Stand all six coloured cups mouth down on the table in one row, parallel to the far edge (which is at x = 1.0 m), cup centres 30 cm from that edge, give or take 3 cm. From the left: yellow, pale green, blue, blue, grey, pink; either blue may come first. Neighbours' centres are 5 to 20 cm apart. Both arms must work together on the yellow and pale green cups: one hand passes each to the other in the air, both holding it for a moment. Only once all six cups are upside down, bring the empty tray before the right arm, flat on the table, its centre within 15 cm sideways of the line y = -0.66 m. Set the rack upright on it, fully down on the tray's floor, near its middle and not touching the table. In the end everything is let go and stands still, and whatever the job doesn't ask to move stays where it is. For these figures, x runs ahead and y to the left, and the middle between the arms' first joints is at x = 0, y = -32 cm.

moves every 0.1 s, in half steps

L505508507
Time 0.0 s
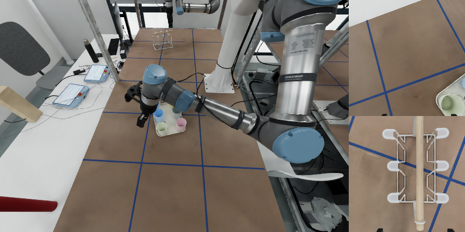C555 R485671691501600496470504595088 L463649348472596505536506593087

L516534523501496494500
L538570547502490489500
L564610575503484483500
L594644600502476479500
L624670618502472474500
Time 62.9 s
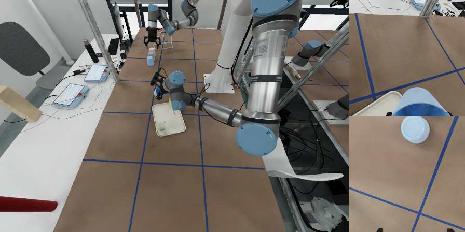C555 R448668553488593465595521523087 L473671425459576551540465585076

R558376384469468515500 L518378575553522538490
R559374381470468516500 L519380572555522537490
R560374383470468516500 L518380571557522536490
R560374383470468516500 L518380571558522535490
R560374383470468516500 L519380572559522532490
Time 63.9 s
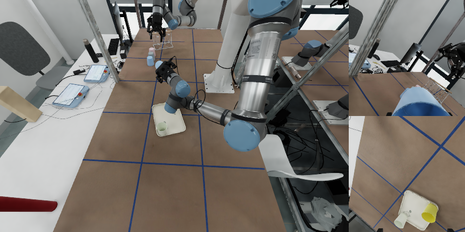C555 R465631518491576435579545542087 L478636447458517589572446544076

R561374384473466517500 L519378570560526524490
R561376384473466517500 L519380570562526523490
R559378386473466517500 L519380570562526523490
R559378386474466516500 L519380570563528520490
R559376386475466517500 L519380570563528520490
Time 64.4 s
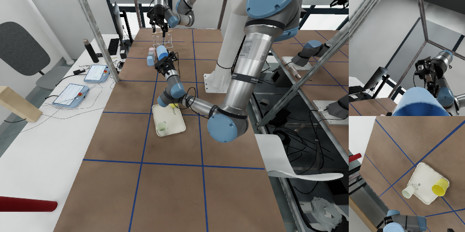C555 R474612500498565424566558548087 L481618458471483594582445515076

R559376386475466517500 L519380570561530518490
R555384393477468516500 L519388565557528516490
R551392399477468516500 L517394559554528514490
R542410417482474513500 L514412549544522511490
R535426432485478510500 L513428540536518509490
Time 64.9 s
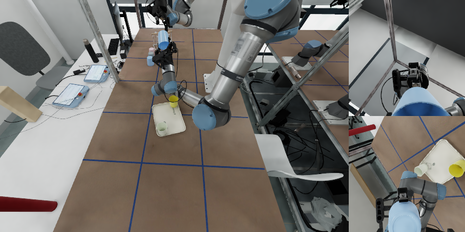C555 R481597486505556417554568550087 L483603467485456589587451490076

R525450456490486507500 L508452526523512506490
R515468473493492505500 L506470515515508504490
R510484486497496502500 L503482508508504501490
R505492494 L501490504
R503496498 L501494502
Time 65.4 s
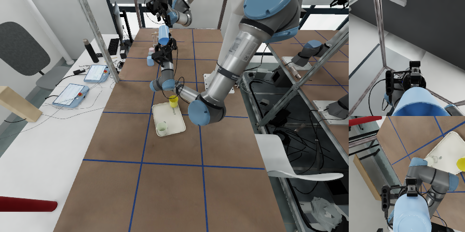C555 R484591480508553416549572550087 L484597470491447585587455481076

hold
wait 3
R500504490 L500494510
R501510480 L499488520
R499514471500500500492 L497484527
R497518468500500500492 L497482531
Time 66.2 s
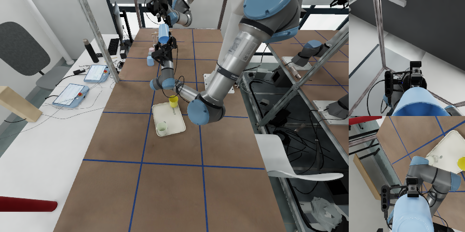C555 R484591479508553415549572550087 L484596471491447584587455481076

R497514475500500500485 L497486524
R497510482500500500485 L498490518
R498506490501500502486 L498494511
R498504494501500502487 L499496506
R498504497500500500486
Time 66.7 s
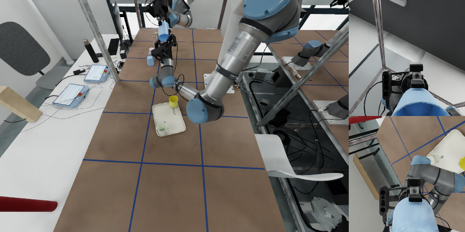C555 R484593476508553416548572550072 L484594474491447584587455481076

R497502500500500500487
R498500501500500500476
R500498503500500500477
R500498503500500500460
R500498503500500500460
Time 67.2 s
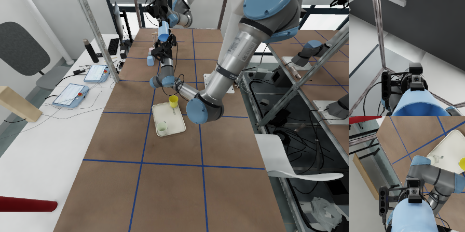C555 R484593475508553416548572550065 L484594474491447584587455481076

R500498503500500500460 L500502500500500500514
L500502500500500500511
L500502500500500500511
L500502500500500500511
R500480503 L502492486500500500511
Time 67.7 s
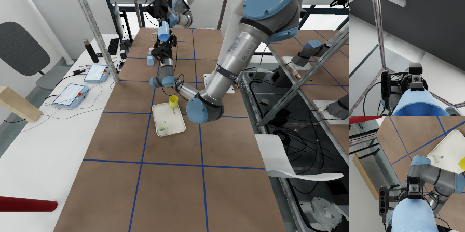C555 R484593475508553416548572550065 L484594475491447584587455481088

R500460503 L502482472
R500434503 L505468451
R498412504 L505456433
R501408504 L505456431
R501412504 L505458433
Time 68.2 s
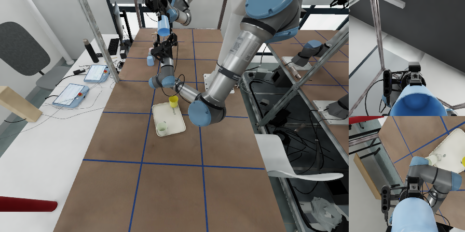C555 R484584475509553416548572550065 L485589468491447584587455480087

R501436504 L505470451
R501456504 L503480466
R500474503 L501490480
R500486503 L499496488
R501492502 L500498493
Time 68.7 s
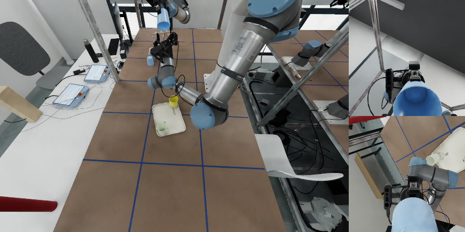C555 R484577476508553416548572550065 L485586463491447584587455480087

L499500496
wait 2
R500504500
R500506500
R498506501
R500506500
R500504500
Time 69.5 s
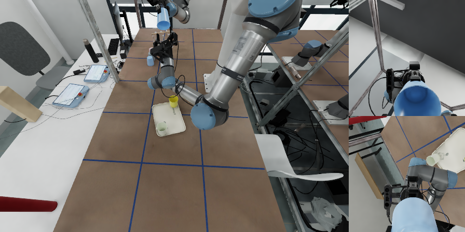C555 R484577476508553416548572550065 L485586463491447584587455481087

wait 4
L498500501
L493506505494498499500
L484516509489494498500
L471528515481488497500
L459542519475484496500
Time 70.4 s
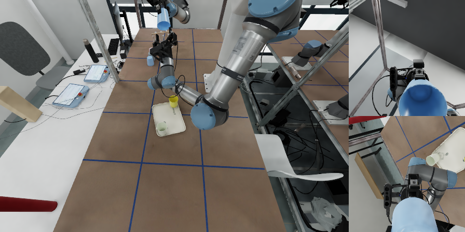C555 R484577476508553416548572550065 L484587464490449585587454483087

L448558519467478494500
L435574519458474493500
L424592517450470488500
L415610511444468486500
L405628500438466485500
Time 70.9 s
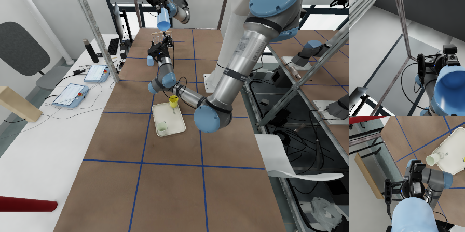C555 R484577476508553416548572550065 L474599468475471592585448507087

L402646488433464481500
L399662470429464479500
L399678453424462475500
L403690431422462472500
L412700408419464468500
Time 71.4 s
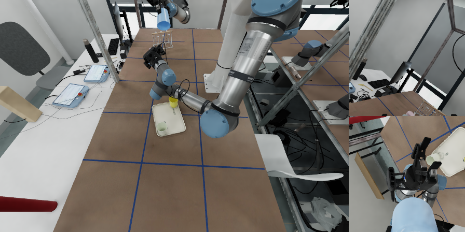C555 R484577476508553416548572550065 L459624464456510589574448542087

L423708386419464464500
L437710364418466460500
L452710343420466456500
L470660372439474465500
L485656359442476462500
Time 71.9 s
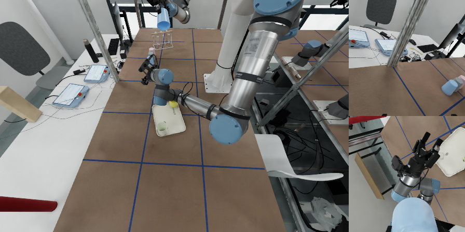C555 R484577476508553416548572550065 L449654446448552568555459573087

L499652345443476460500
L514658324441474454500
L530660306439472447500
L548652296439472445500
L563640293444472444500
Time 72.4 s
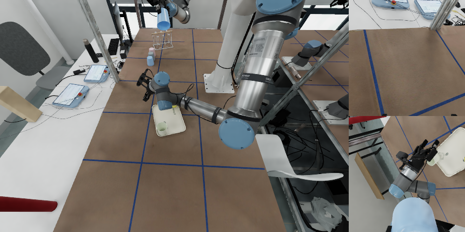C555 R484577476508553416548572550065 L451678421457581541536473589087

L575624297448472443500
L585608304452472445500
L593592316458472446500
L596576330463474450500
L598562347468476454500
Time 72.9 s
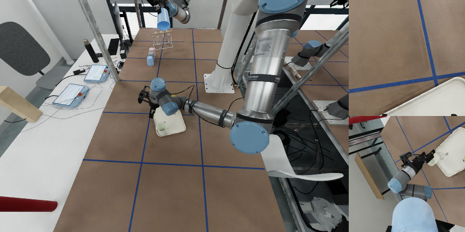C555 R484577476508553416548572550065 L463695392479597514517489598087

L593550364473478458500
L585538385478480464500
L575528404483482468500
L562520425487486475500
L544512445490490482500
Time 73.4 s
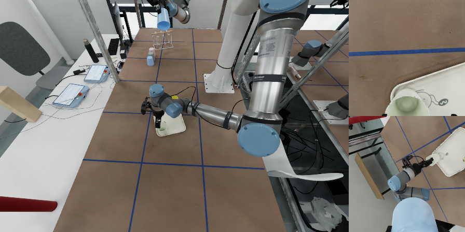C555 R484577476508553416548572550065 L475701376496600502507498600087

L529506465495494489500
L517502479497496495500
L509500489
L504498492
L504498495
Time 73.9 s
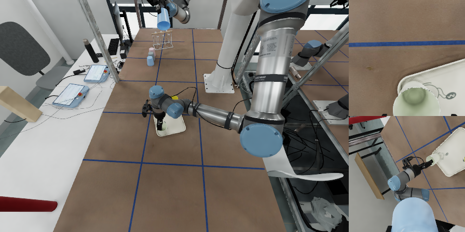C555 R484577476508553416548572550065 L478701373500600500504500600087

L502498496
L500498497
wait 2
R475526503504508495490
R410600518517528483490
R321716554538556466490
R332706553535552470490
R368670545529542475490
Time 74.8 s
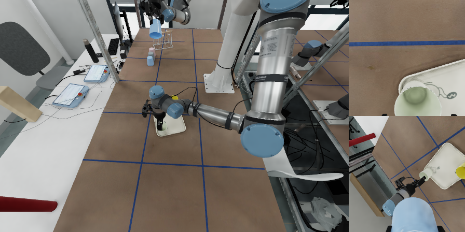C555 R469594480500561421562562548065 L478701373500600500504500600087

R327758598545560466490
R366708584535548473490
R394670572530538479490
R355778649550560467490
R388728627542548473490
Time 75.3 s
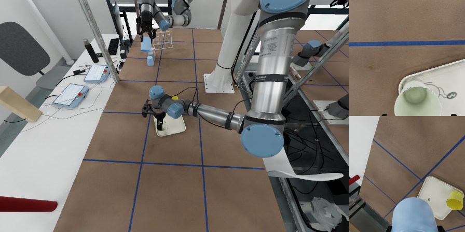C555 R448625492491575435581544540065 L478701373500600500504500600087

R412690608536540478490
R393790699556560468490
R420734665546548475490
R439690640537538479490
R442768728557554470490
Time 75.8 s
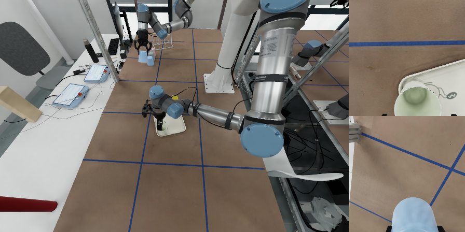C555 R434659515488589457594524525065 L478701373500600500504500600087

R459712687544542476490
R473670653538534481490
R486720724553542475490
R494670680542532480490
R507704734553540475490
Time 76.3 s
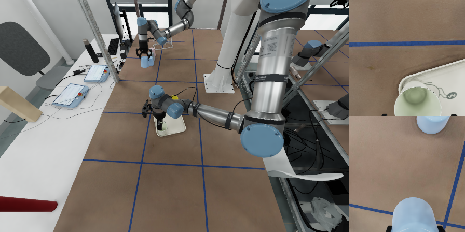C555 R429689544493598481599509509065 L478701373500600500504500600087

R510654683541530481490
R516634667536528482490
R514590615524518488490
R511558572516512491490
R509534540509506496490
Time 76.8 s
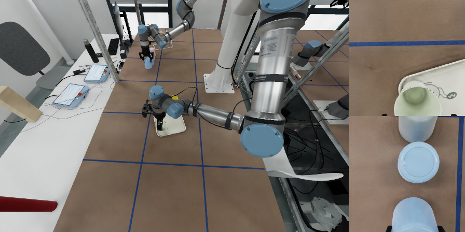C555 R430707566499600498600501497065 L478701373500600500504500600087

R507520520505504497490
R504512509
R503508505
R504504502
hold
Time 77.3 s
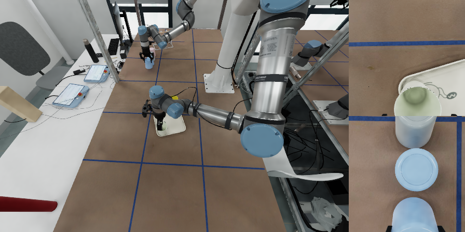C555 R431709568500600500600500496065 L478701373500600500504500600087

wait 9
R498506501 L500512500
R498514501 L500524500
R497520502 L500536500
R500522503 L500540500
R498520501 L500544500
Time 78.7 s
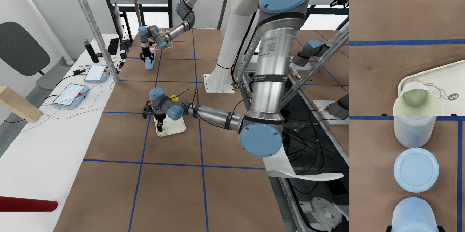C555 R431711568500600500600500496065 L478705373500600500504500600087

R499518498 L498546501
R499516498 L500548500
R499516498 L498548501
R499512498 L499538498
R499512498 L497538500
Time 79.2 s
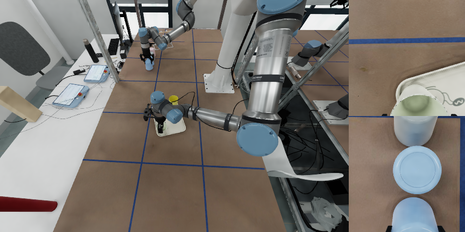C555 R431713568500600500600500496065 L478711373500600500504500600087

R499514498 L499540498
R499512498 L500536500
R499510498 L500532500
R500508497501500502523 L498522501500500500460
R500506497501500502523 L498512501500500500460
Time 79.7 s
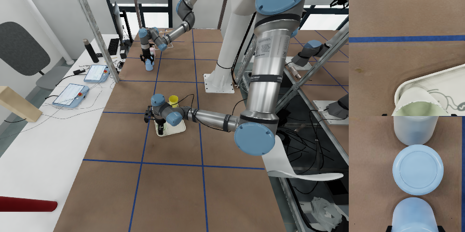C555 R431715568500600500600500496065 L478716373500600500504500600087

R500504497500500500523 L498504501500500500460
R499502498500500500523
R500502500500500500519 L500498500500500500460
L500496500500500500460
R500480500 L500476500500500500460
